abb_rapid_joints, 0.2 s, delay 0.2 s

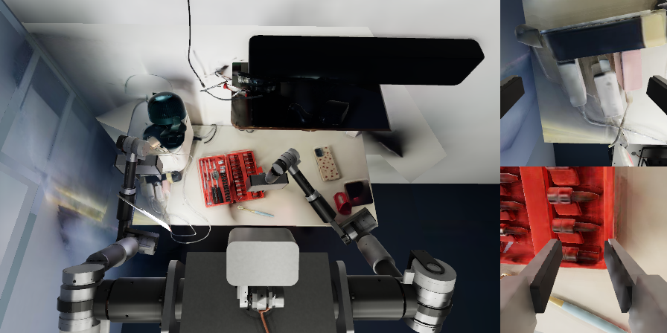R joints 135 -92 -128 -80 32 105 37, 439 -37 49, 9 19 -98, 15 -97 -18, 28. L joints -111 -86 102 -112 -9 130 -16, 473 425 117, 2 1 -100, -1 -100 -1, 82. Camera -21 26 1234, 44 -2 -90, -1 -100 2
T_ROB_R: MoveAbsJ [135.3,-92.3,-127.9,-80.4,32.4,105.4,36.7], vmax, fine, tool0;
T_ROB_R: g_MoveTo 27.6;
T_ROB_L: MoveAbsJ [-111.1,-86.3,102.3,-111.6,-9.0,130.3,-16.2], vmax, fine, tool0;
T_ROB_L: g_MoveTo 82.0;

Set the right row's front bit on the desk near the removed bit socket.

T_ROB_R: MoveAbsJ [134.8,-92.8,-128.1,-79.4,32.1,104.7,37.3], vmax, fine, tool0;
T_ROB_R: g_MoveTo 26.6;
T_ROB_L: MoveAbsJ [-110.7,-86.2,102.2,-111.9,-9.0,130.1,-16.1], vmax, fine, tool0;
